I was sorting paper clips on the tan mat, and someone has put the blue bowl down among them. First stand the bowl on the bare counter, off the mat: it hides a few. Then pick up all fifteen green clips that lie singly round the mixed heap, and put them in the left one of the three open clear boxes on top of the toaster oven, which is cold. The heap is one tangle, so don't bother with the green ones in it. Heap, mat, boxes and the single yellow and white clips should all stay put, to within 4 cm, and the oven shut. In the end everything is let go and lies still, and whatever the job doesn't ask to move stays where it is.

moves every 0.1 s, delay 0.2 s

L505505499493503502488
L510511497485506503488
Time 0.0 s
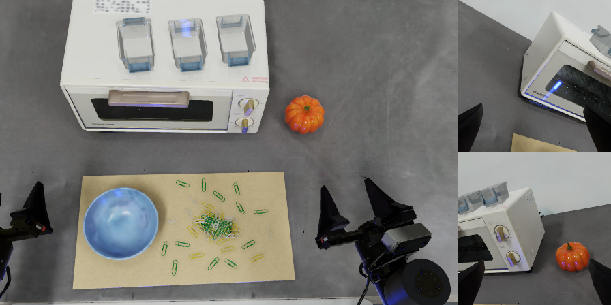C565 R558665313468507594591530529088 L429672310510521597586449502088

L515515495474510506479
L517518493466514508484
L517519492461516509478
L517520490459517509485
L517519489459518509481
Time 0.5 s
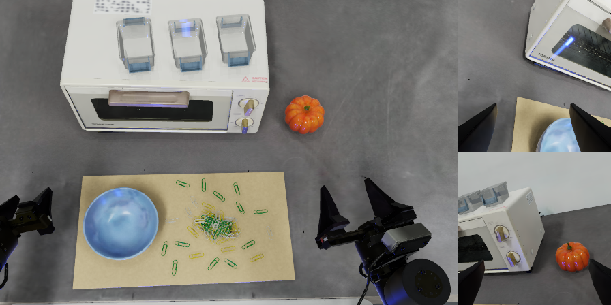C565 R558665313468507594591530529088 L435679308521561576590458509056

L516519488459518509488
L516519488460517508493
L516520487461516508500
L514520488472512506500
L512520489483507504500
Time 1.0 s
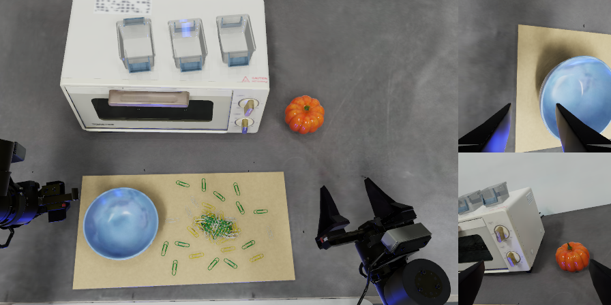C565 R558665313468507594591530529088 L443687305524596516596474508038

L507510493492504502500
L502504497497501501500
hold
hold
hold
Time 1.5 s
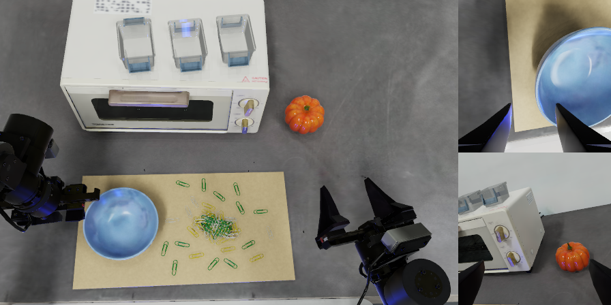C565 R558665313468507594591530529088 L446692303522597500597478505038

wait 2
L503510499
L507520500
L508528502
L508529504
L507525503
L506521503
L503512503501500500462
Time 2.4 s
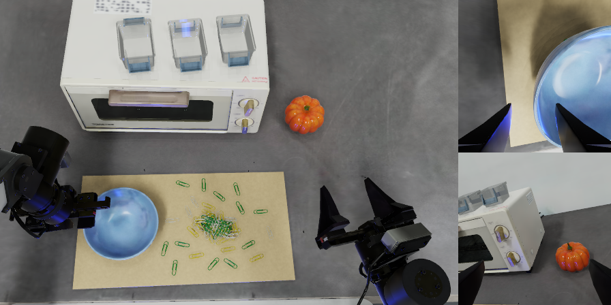C565 R558665313468507594591530529088 L449703302522597499597478505038

L501505502501500500462
L500502501500500500477
hold
hold
hold
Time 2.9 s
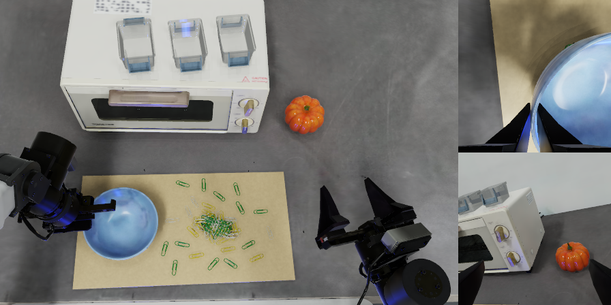C565 R558665313468507594591530529088 L450706303523597500597477505005

L500496500
L500491500
L500481500
L501473500
L500480499
L500491498
L501497499
L501497500
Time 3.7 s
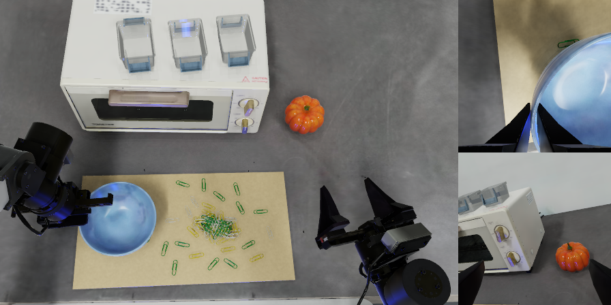C565 R558665313468507594591530529088 L450699303521598499598479505005

L501497501
L501497501
L501497501
L501498500
hold
hold
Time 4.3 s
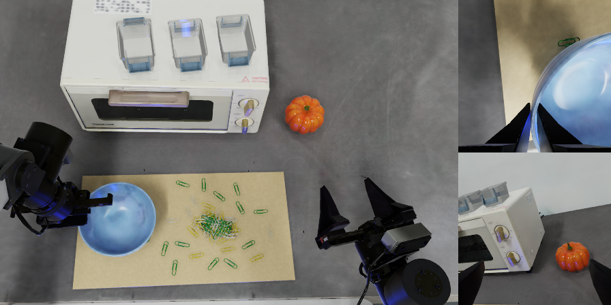C565 R558665313468507594591530529088 L450699303521598499598479505005

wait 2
L487497500
L473495499
L453494498
L441494496
L434498496500503500496
L434501495500505500496
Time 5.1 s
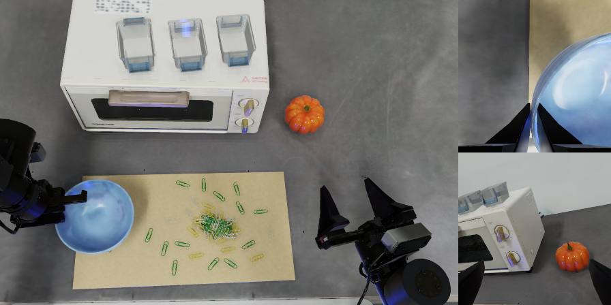C565 R558665313468507594591530529088 L434696303522597500597478509005

L440510496500505500496
L445517496500505500496
L464523497500505500496
L479526500500504500496
L493520499
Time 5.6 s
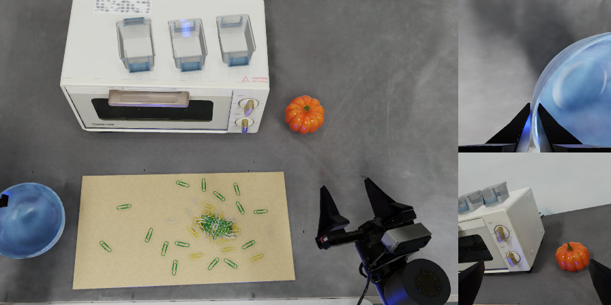C565 R558665313468507594591530529088 L407701301523597501597477508005

L498514499
L500508499
L501506498
L501504497499501500526
L501504497499501500526
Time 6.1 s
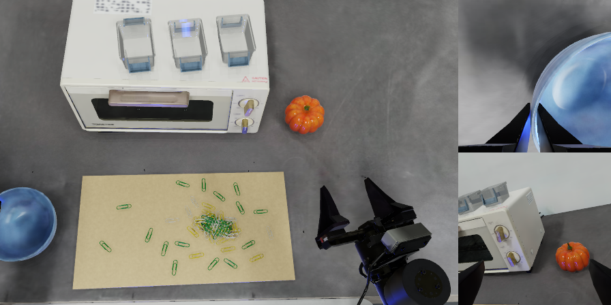C565 R558665313468507594591530529088 L405706301523597501597477506005

L501503497499501500519
L501503498
L501502498
L500502498
hold
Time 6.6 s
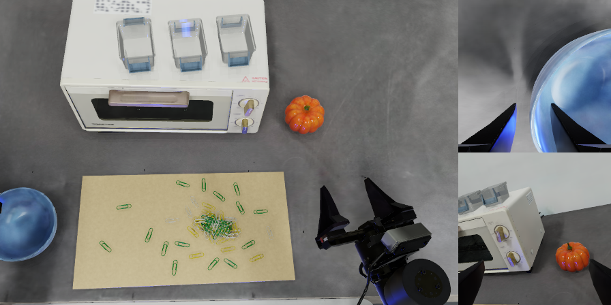C565 R558665313468507594591530529088 L405706301524597501597476505029

hold
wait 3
R512500503500506500500 L498489500
R525500505500512500500 L496479500
R540500505500519500500 L510468498500504500500
R549500504500523500500 L524464495501509500500
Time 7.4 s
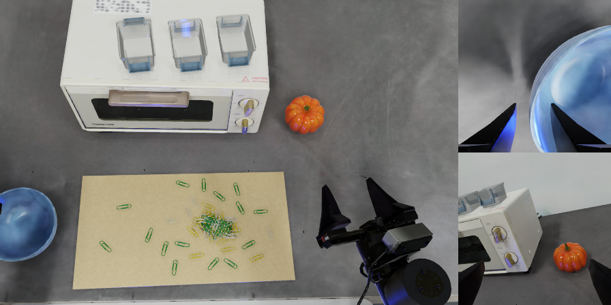C565 R562665314474507596593530523088 L404704301523597500597477505029

R552500500500524500500 L538474493502525500500
R552500497500524500500 L542486492504538501500
R551500492500524501500 L540494493505546502494
R550500488500524501500 L535497493505548502494
R540500488500520500500 L532499494505548502493
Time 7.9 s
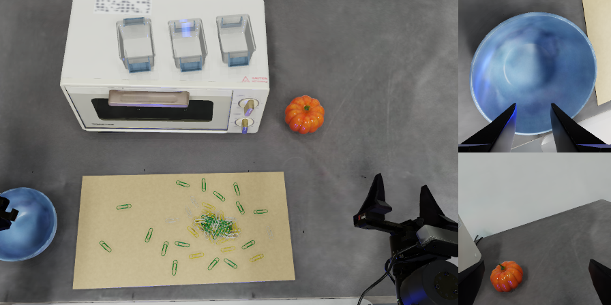C565 R587665315515507599594530484088 L420694299520598495590479462027

R530499488500515500500 L531500494505548502500
R517499493500508500500 L529501494506548503495
R506500498500503500500 L529502496506548502500
L529504497506548502500
L529505497506548502500
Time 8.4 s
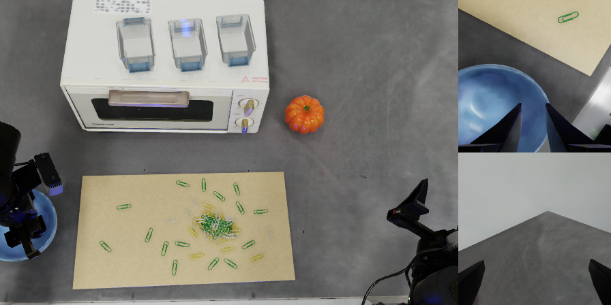C565 R600665311536507593588530464088 L435694298511599490537487408018

R502499500 L530508496506549502500
R502499500 L531510497506549502500
L532517497505547502500
L533522497505545502500
L526526498504532501500
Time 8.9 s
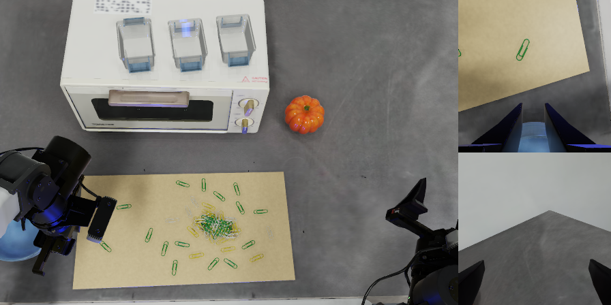C565 R600665311536507593588530464088 L450699297501600494461495408018

L519527500503519500500
L509517501501508500500
L504505501
hold
hold
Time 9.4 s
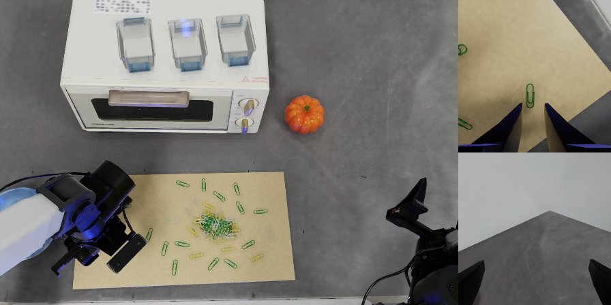C565 R600665311536507593588530464088 L457709296499600497435497424018

hold
L500508502
L499517505500499500500
L499518504
L500513502
L501508501
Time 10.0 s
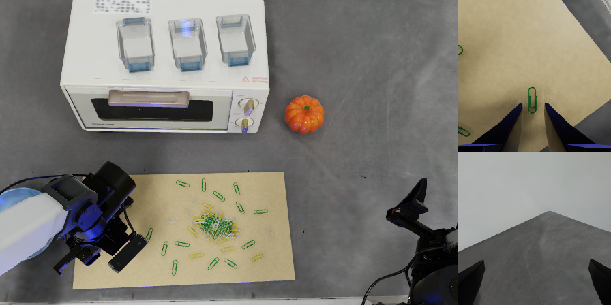C565 R600665311536507593588530464088 L457713297498600497435497424018

L501507500
L500506500500500499482
L500506500500500499482
L498506497499500501494
L498506496498500501494
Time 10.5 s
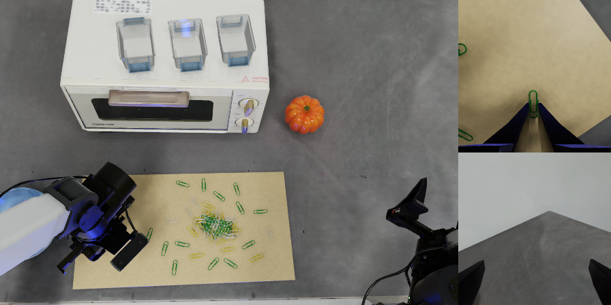C565 R600665311536507593588530464088 L458714298500600499435500424006

L497506496498499501494
L497505496
L497505496
L497506496
L497506496
L497506496
L497506496
L497506496
L497505496
L497506496
L497506496
L497506496
L497506496
L497506496
L497506496
L498490498499499501494
L498475499500497500494
L500453508504492498494
L504438516508487495494
L505434523511483494494
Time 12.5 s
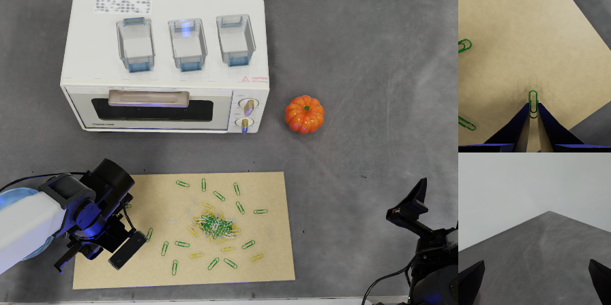C565 R600665311536507593588530464088 L458706300501600501438502422006

L505436526512480494494
L506440533513477493494
L507442537514476491494
L508446543515475491494
L509449546516475491494
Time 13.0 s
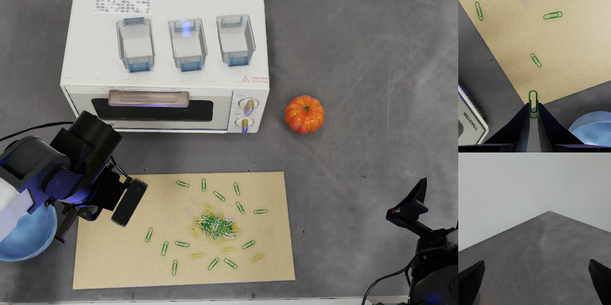C565 R600665311536507593588530464088 L462675315508596525463526411006

L510453551516475491494
L511455555516475490494
L512460560515477490494
L512463563514479491494
L512471566512483493494
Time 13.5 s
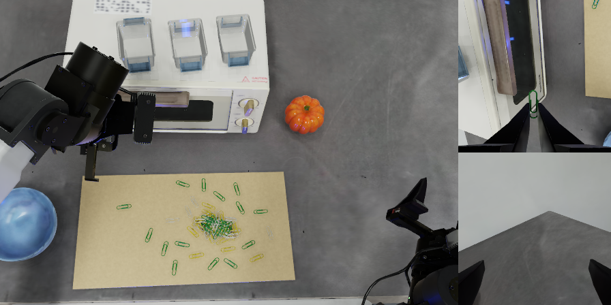C565 R600665311536507593588530464088 L466653340505586551500551414006

L511478566509487494494
L509491560505492496494
L507501552501496498494
L505511536
L503519523
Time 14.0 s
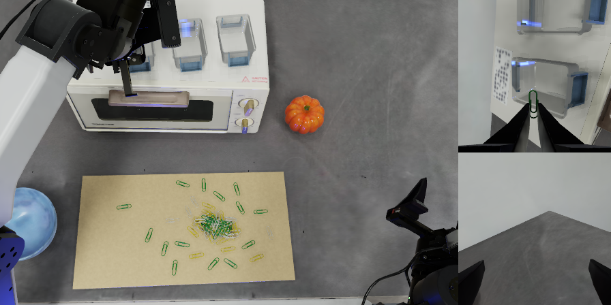C565 R600665311536507593588530464088 L471644371501578563519562424006

L504511511
L503502507
L503498504
L503499504
L503499503
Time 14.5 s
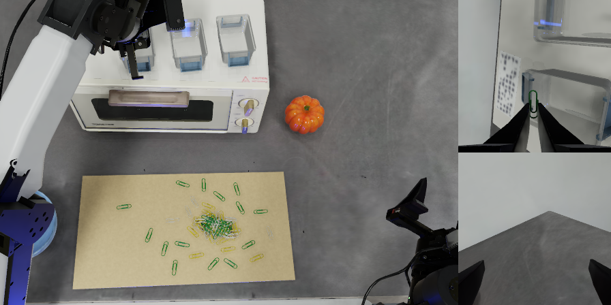C565 R600665311536507593588530464088 L470650376499579561518560422006

L503500503
L502500503
L501500502
hold
hold
